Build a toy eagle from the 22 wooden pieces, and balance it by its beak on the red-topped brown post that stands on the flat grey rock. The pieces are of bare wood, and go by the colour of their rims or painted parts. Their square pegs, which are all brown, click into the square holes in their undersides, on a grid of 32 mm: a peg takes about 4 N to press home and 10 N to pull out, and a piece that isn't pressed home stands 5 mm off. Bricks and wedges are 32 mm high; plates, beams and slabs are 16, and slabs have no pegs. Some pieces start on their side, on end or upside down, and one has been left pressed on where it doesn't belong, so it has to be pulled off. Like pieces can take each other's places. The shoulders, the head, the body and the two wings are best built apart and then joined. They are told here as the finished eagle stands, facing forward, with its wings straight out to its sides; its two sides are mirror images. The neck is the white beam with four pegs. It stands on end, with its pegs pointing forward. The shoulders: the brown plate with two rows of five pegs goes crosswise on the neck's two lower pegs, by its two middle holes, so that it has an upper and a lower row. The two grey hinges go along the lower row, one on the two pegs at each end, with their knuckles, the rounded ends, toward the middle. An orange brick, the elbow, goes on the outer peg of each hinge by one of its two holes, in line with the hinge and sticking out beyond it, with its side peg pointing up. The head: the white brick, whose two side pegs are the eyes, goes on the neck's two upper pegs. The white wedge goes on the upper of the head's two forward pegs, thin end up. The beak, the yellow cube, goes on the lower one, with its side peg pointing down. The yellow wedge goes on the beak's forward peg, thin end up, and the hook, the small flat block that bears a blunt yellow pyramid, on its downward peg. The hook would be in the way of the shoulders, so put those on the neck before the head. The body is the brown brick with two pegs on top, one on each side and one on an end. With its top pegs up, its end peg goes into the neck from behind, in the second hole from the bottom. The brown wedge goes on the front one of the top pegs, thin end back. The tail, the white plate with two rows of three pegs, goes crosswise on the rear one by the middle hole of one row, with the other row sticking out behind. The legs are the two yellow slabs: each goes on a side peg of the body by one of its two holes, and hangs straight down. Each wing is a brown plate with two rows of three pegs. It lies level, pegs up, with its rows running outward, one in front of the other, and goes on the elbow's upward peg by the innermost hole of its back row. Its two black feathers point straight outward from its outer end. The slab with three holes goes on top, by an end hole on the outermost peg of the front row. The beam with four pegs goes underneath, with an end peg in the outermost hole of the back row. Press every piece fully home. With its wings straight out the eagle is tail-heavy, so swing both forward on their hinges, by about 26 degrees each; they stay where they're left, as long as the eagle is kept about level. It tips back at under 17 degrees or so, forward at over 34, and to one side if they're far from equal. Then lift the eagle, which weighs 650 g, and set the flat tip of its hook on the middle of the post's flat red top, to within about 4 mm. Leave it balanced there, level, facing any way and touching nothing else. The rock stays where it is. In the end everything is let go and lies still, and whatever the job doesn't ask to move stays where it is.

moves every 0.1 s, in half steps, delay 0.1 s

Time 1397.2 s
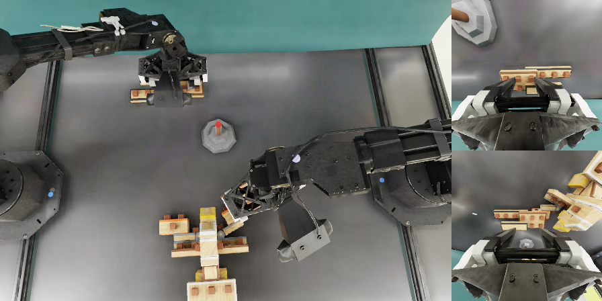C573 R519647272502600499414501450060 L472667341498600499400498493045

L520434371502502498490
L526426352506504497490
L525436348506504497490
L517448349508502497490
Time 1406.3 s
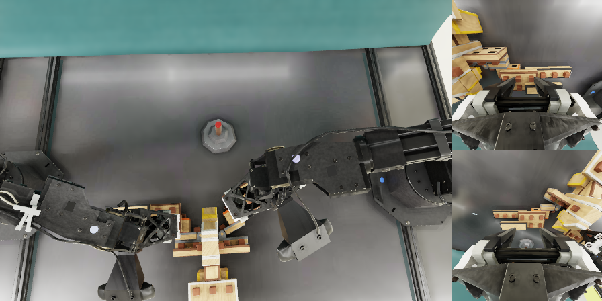C573 R519647272502600499414501450060 L463663256503600505400503493045

L506498499491500505490
L504498499493500505490
L505498497
L503500494
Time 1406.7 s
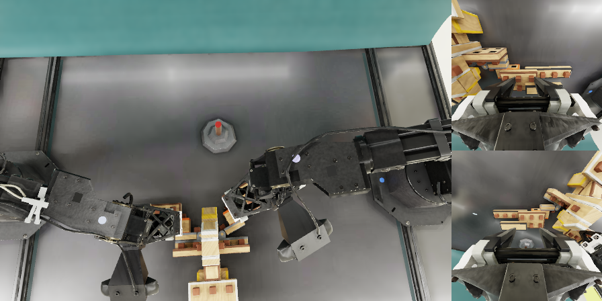C573 R519647272502600499414501450060 L463663256499600501400499493045

L503500494
L503498494
L501498494
L503498494
L500500500
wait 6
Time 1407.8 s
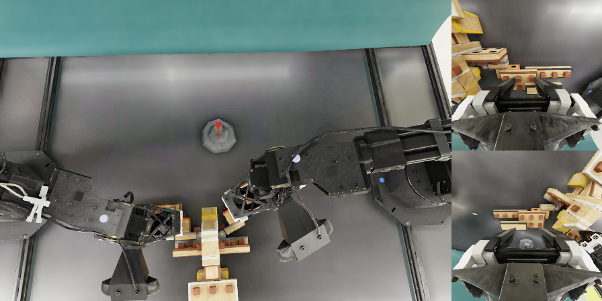C573 R519647272502600499414501450060 L463663256499600500400499493045

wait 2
L500502498
L500506498
L498510498502500500490
L496514497
L496516499502500502490
L492520499
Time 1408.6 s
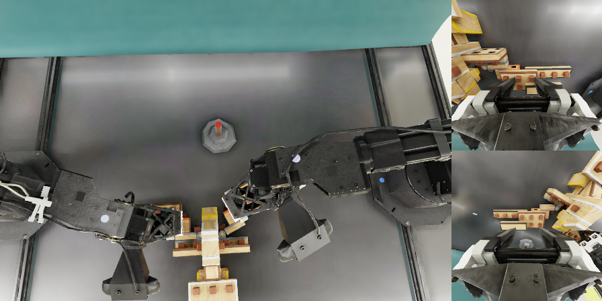C573 R519647272502600499414501450060 L463663256499600500400499493045

L492516501500500502490
L492516499496500501490
L500500500500500500490
L500500500
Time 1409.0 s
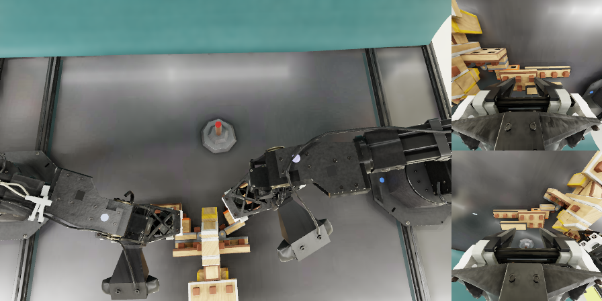C573 R519647272502600499414501450060 L463664256499600499400499493045

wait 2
L502498500
L502494500501500504490
L502490498501500506490
L502494500503500506490
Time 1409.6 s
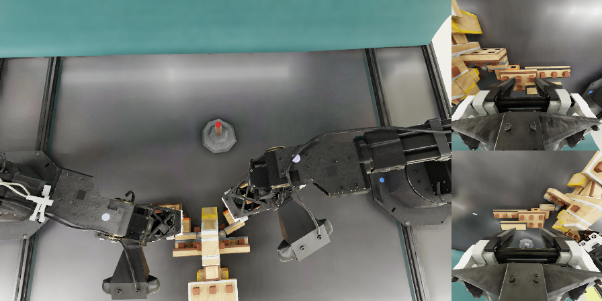C573 R519647272502600499414501450060 L463663256497600500400497493045

L504498503502502502490
L503504505502506500490
L505502511502512500490
L506500515500516500490
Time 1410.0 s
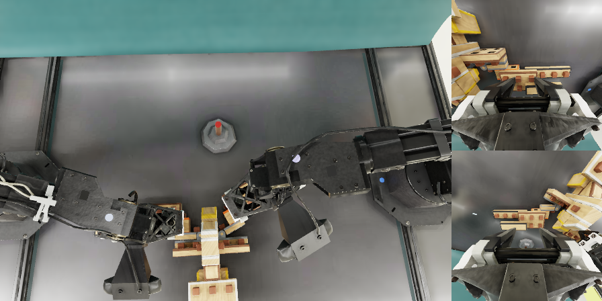C573 R519647272502600499414501450060 L463663257496600500400496495045

L507498519500522500490
L509496523502524500490
L512496528502526500490
L515494526500528498490
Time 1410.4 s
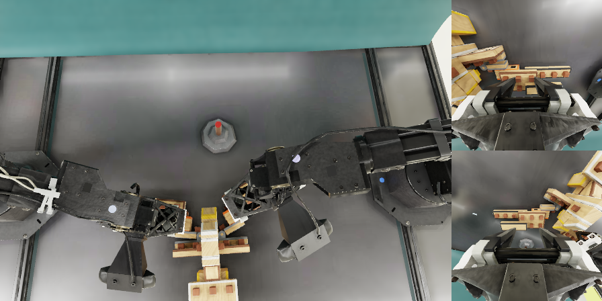C573 R519647272502600499414501450060 L464663260496600500400496509045

L509494519502520500490
L510498514502516500490
L510502514500516500490
L512500514500518498490
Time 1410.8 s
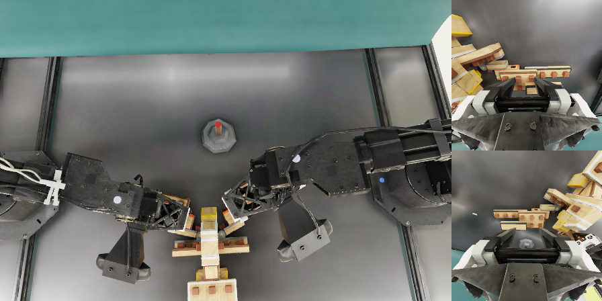C573 R519647272502600499414501450060 L465663264495600501402495522045

L512500514500518498490
L512498516500518498490
L509498509502512500490
L507498507502510500490
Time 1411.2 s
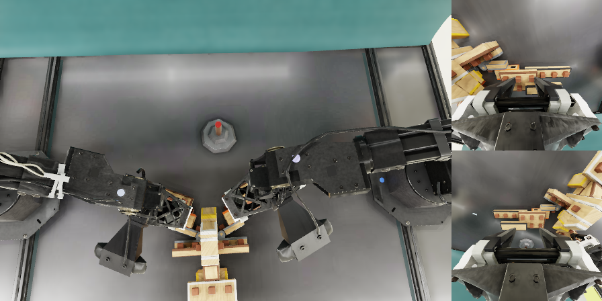C573 R519647272502600499414501450060 L466663266496600501406496533045

L509496507502506500490
L507496505501506496490
L506496501499502494490
L506496501499502494490
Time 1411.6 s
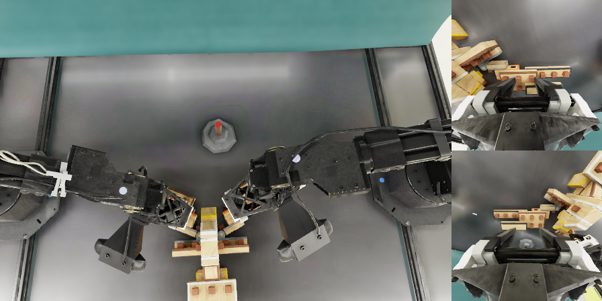C573 R519647272502600499414501450060 L467663267496600501407496535045

L502498498
L502496498
L500494498
L500500500500500500490
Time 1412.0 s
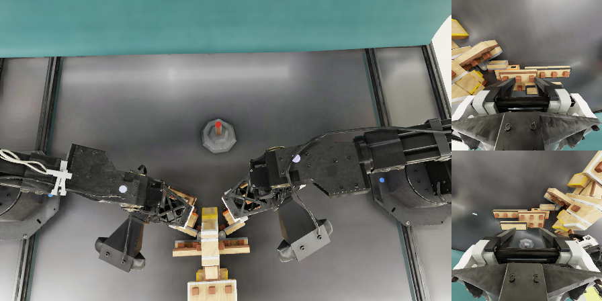C573 R519647272502600499414501450060 L467663267497600501407497536045

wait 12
L500500500500500500516
L500498500500500500516
L500500500500500500514
hold
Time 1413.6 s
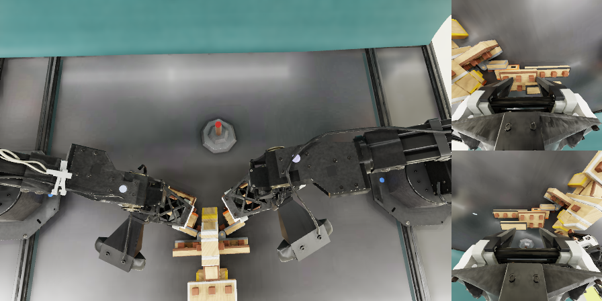C573 R519647272502600499414501450060 L467663267497600501407497536060

hold
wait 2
R496498497500514500500 L492474497
R493496495500530500500 L488448496
R487490490500554500500 L452426479500510498500
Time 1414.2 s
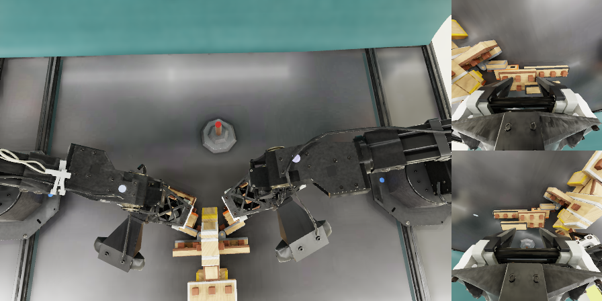C573 R519646272502600499410501457060 L466661267495600501407495536060

R480486483500570500500 L423418461500516498500
R478486481500578500500 L393428443500526498500
R481488477500578500500 L379446437500532500500
R479484477500578502491 L375452437500536500500
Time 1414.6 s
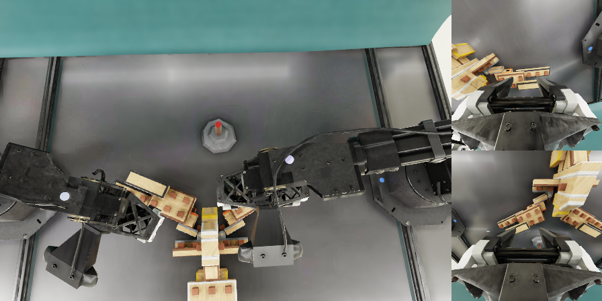C573 R516644270502600499400502506060 L451648260498600501412498547060

R479484475500578502491 L377452437500538500500
R479484475500578502494 L391448429500544502500
R481482475500578502500 L404448420502550502500
R483484474500578502500 L437456413501548504500
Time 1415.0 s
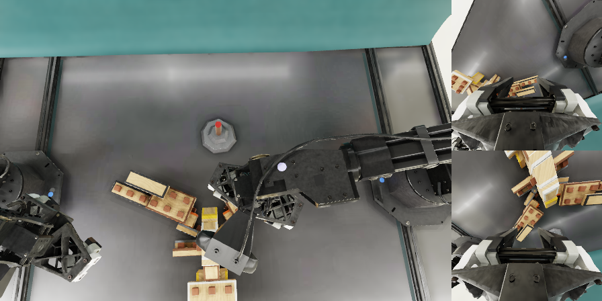C573 R514642268501600499413501550052 L434639249499600502425498566060

R481482475500578502500 L468458407500544502500
R481484473500578502500 L496484427500528500500
R481482473502578502500 L506508444500518500500
R483484474502578500500 L508526471500508502500
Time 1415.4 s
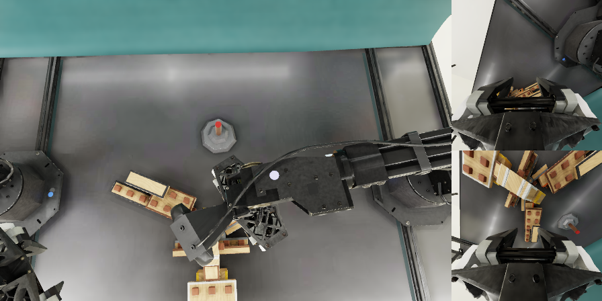C573 R511640265501600499457501590052 L428635235498600503443497582060

R481480475500578502500 L510530487
R481482473500578502500 L508530497
R483482474499578504500 L504530503
R484480472501578504500 L503524506
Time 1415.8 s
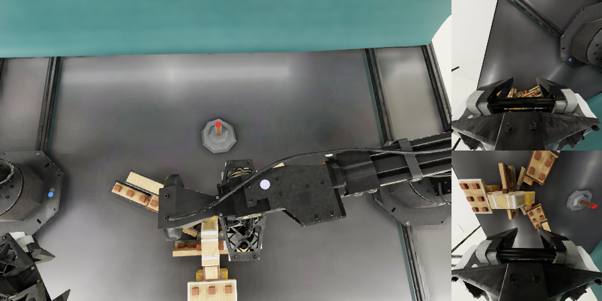C573 R509638262502600500501500600052 L429639234499600502444498583060

R483482474502578502500 L501520504
R484482472502578502500 L499514504
R486482472502578502500 L500508502
R486482472499578504500 L498508502
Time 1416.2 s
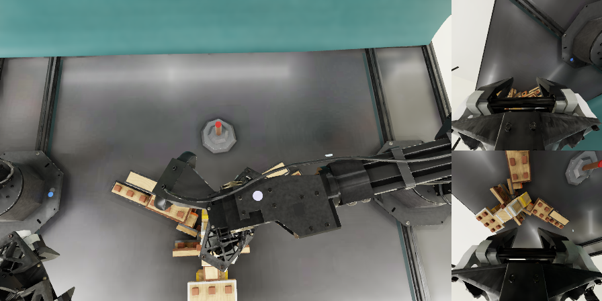C573 R507635257502600500557498582052 L430641234499600502444498583060

R485482474499578504500 L498508502
R485482474502578502500 L496508501
R486482472502578502500 L498508502
R486484472502576502500 L498506502
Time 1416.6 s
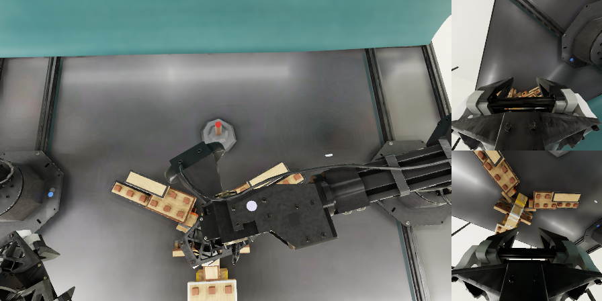C573 R505634254502600500588498548052 L430641234499600502444498583060

R485484474502574502500 L498506500
R474502482501550504500 L498506502
R462522485500528502500 L500506500
R464532495500512502500 L498508500
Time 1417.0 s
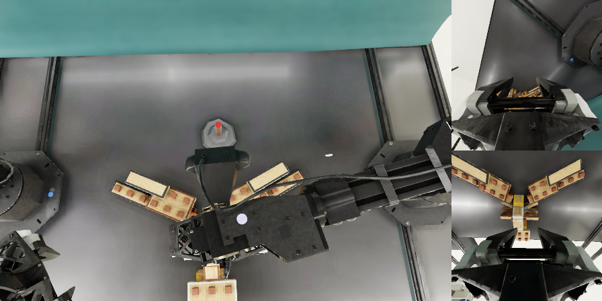C573 R501635250503600500600497508052 L430641234499600502444498583060

R473532502501504504500 L498508500
R483528508 L498508502
R488524513 L498506502
R492522515 L498506502
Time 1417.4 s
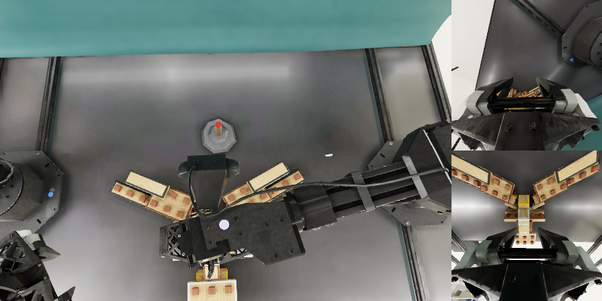C573 R498640250501600500600499506052 L430641234499600502444498583060

R494518513 L498506502
R497510510 L498506500
R499506508 L498508500
R501504506 L498508502
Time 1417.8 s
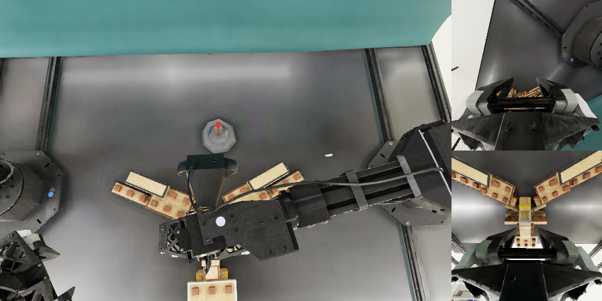C573 R497642251501600500600499505052 L430641234499600502444498583060

R501502506 L498506502
R499500506 L498506500
R499498506 L498506500
R499500508 L498506500
R499500506 L498506502
R499500506 L498508502
R499500508 L498506502
R501500506 L498506502
R499498504 L498506500
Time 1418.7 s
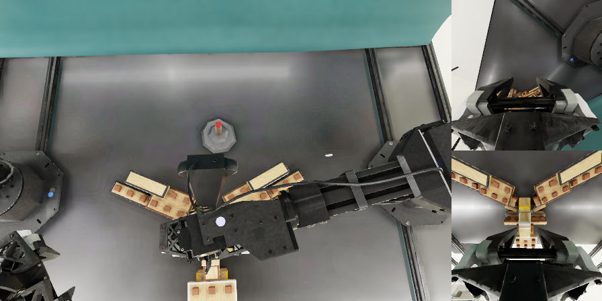C573 R497642251502600500600498506052 L430641234499600502444498583060

L498508502
L498506500
L498506500
R499496504 L498506500
R500496502 L498506502
L496508499
L498508500
L498506500
L496508501
L496506499
L498506500
L498506500
L498506500
R495498503 L498506502
R491498509 L498506502
R490500513 L498506500
R490504513 L500506502
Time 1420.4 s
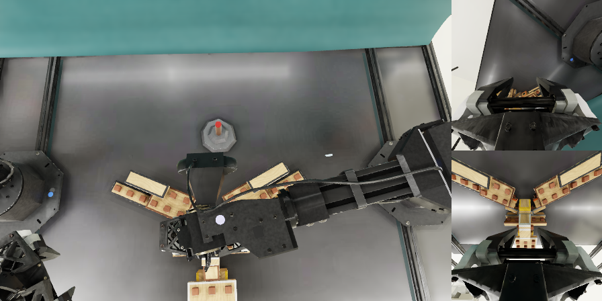C573 R497642252502600501600498506051 L430641234499600502444498583060

R488508511 L498506502
R489512509 L498506502
R491516507 L496506499
R494520503 L500506500
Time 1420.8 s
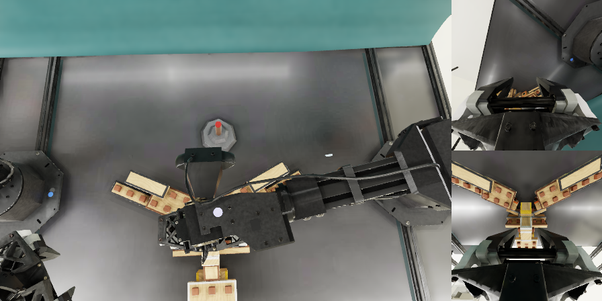C573 R496643254501600500600499506051 L430641234499600502444498583060

R496524501 L500506500
R500530502 L498506500
R497528504 L498506502
R500530502 L498506500
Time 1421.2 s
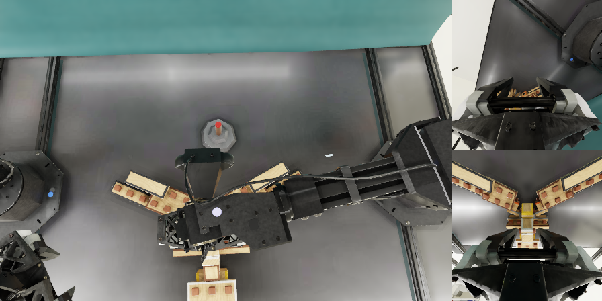C573 R495645254500600500600500506051 L430641234499600502444498583060

R497526504 L498506502
R500526502 L498506500
R499528504 L498506502
R502528502 L498506500
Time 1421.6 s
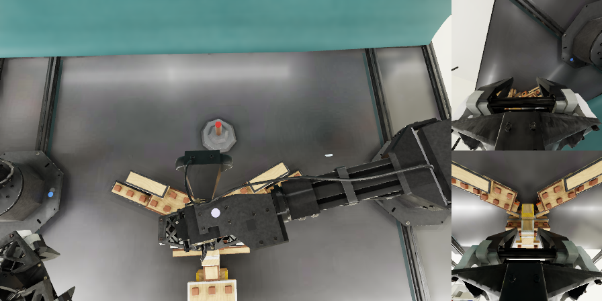C573 R495648254500600500600500506051 L430641234499600502444498583060

R502530502 L498506500
R500528502 L498506502
R500524502 L498506500
R500524502 L498506500
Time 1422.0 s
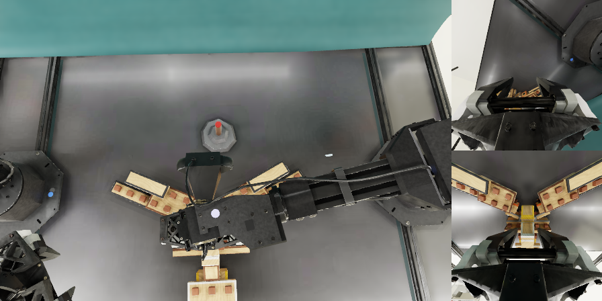C573 R495651254500600500600500506051 L430641234499600502444498583060

R500526502 L498506500
R502528500 L498506502
R502528502 L498506500
R502526500 L498506500
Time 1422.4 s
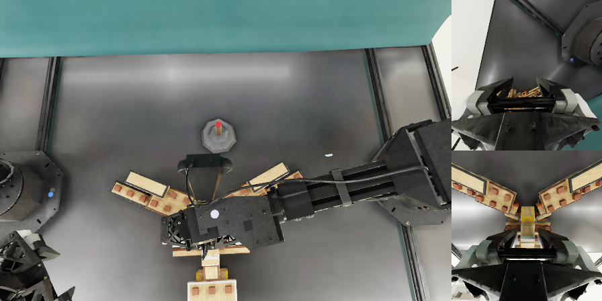C573 R495653254500600500600500506051 L430641234499600502444498583060

R502518502 L498504500
R502514502 L498506502
R500512500 L498506500
R500514502 L498506500
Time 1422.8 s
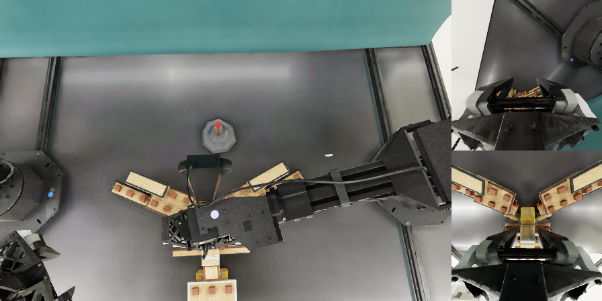C573 R495654254500600500600500506051 L430641234499600502444498583060

R500512500 L496506499
R502510500 L498506500
R500508502 L498506502
R501510504 L498506502
R500510502 L498504500
R500510502 L500504500
R500510502 L498506500
R500510502 L498506500
R500510502 L498506502
R502508500 L498506500
L498506500
L498506500
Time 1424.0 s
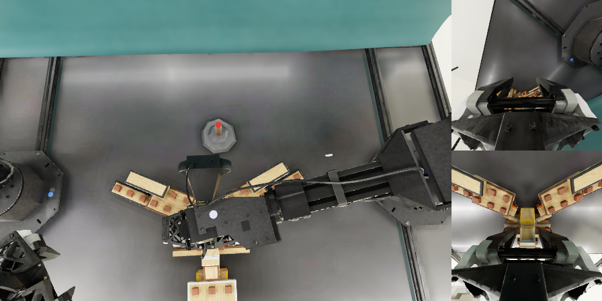C573 R495655254501600500600499506051 L430641234499600502444498583060

R500504500 L498504500
L498506500
L498506500
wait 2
L498506502
hold
L498504502
hold
R500500502 L498502502
R500502502
R500502502498500500460
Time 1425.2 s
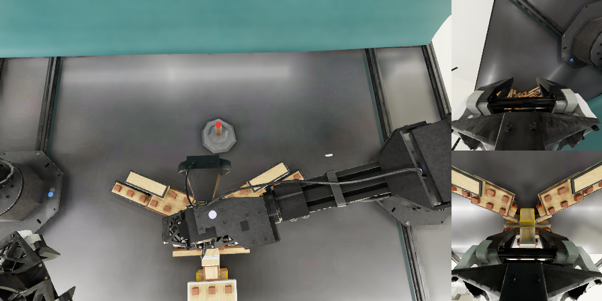C573 R495656255501600501600499506051 L430641234498600502444497583060

R500502502498500500460
R502504500500500500463
R502502500500500500471
R502502500500502500471
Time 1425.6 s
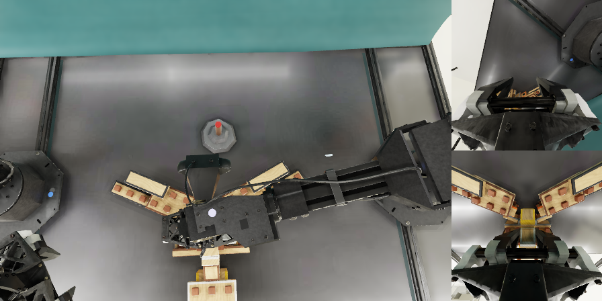C573 R495656255501600500600499506030 L430641234498600502444497583060

R502502502500502500471
R502502500
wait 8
R502490500
R502476500
R502450500
R498426500
R494402497
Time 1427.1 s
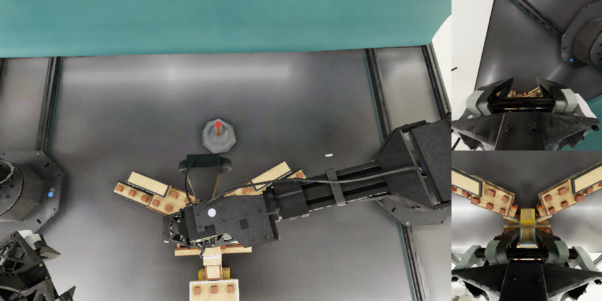C573 R496654255504600501600496506030 L430641234498600502444497583060

R492390497499500506490
R492382501499500510490
R495380503497500510490
R497386524497500510490
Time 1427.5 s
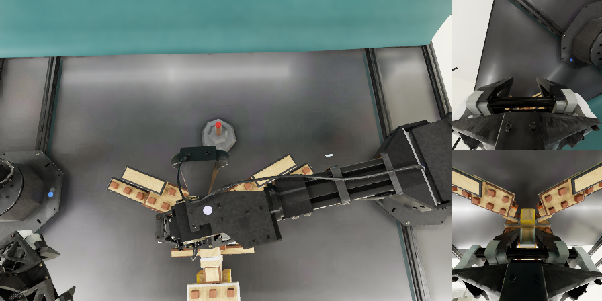C573 R496643255506600501600494506030 L430641234498600502444497583060

R499392540497500510490
R500412563498500512490
R502430577498500512490
R503444581498502512490
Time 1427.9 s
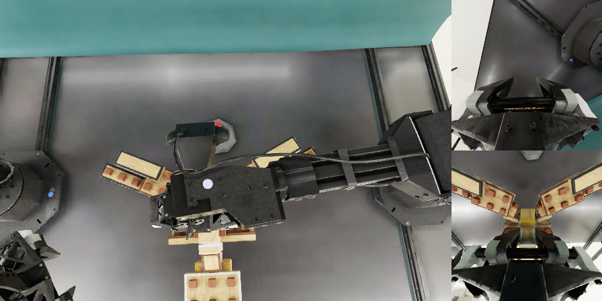C573 R495633262506600501600494506030 L430641234498600502444497583060

R509454582499502510490
R509462580499500508490
R510462576499498508490
R510462578499500508490
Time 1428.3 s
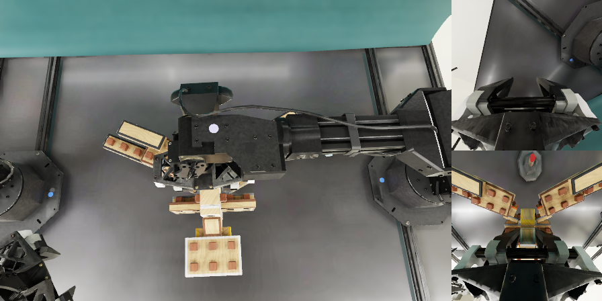C573 R496632277505600500600495505030 L430641234498600502444497583060

R510464578499500510490
R510464578499500508490
R510462578501500510490
R510472572501500508490
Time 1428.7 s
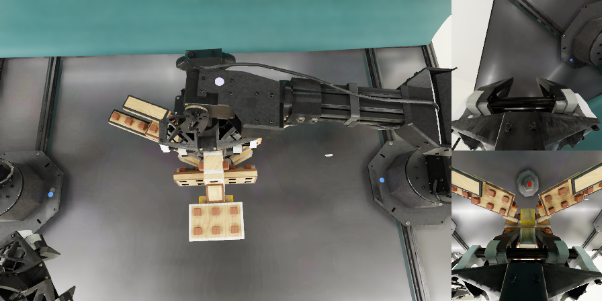C573 R497632293505600499600495505030 L430641234498600502444497583060

R509480566501498508490
R506492543501498508490
R503500521501498508490
R501500506501498508490
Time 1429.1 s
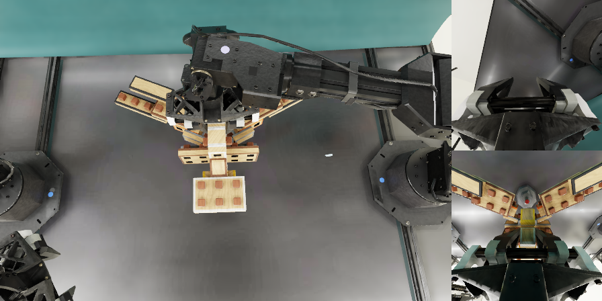C573 R498635303505600499600495504030 L430641234498600502444497583060

R499496494501498508490
R499488492501498508490
R499482494501498508490
R501478494499498506490
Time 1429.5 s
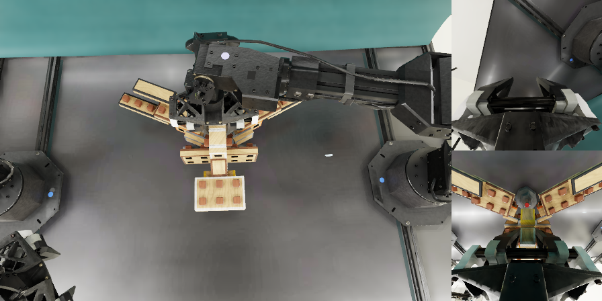C573 R498639303504600499600496504030 L430641234498600502444497583060

R499470494501498508490
R499468494501498508490
R499468494501498508490
R499466492501498508490
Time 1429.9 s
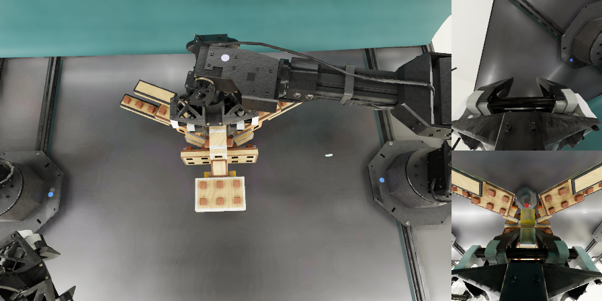C573 R498640303504600499600496504030 L430641234498600502444497583060

R499466492501496508490
R499466492501498508490
R497466492501498508490
R499466494501498508490
R497464494501498508490
R497466495501498508490
R497462494501498508490
R497464494501498508490
R499466494501498508490
R497464494501498508490
R497462494501498508490
R497464495501498508490
R496462499503498510490
R495462507503498510490
R496464514503498510490
R495462524505498511490
R494462529505498511490
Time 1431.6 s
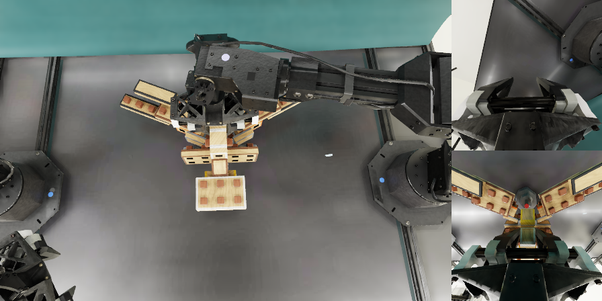C573 R499640305504600500600496505030 L430641234498600502444497583060

R494462527505498511490
R493464525504500513490
R489464519504498513490
R492466513505498511490
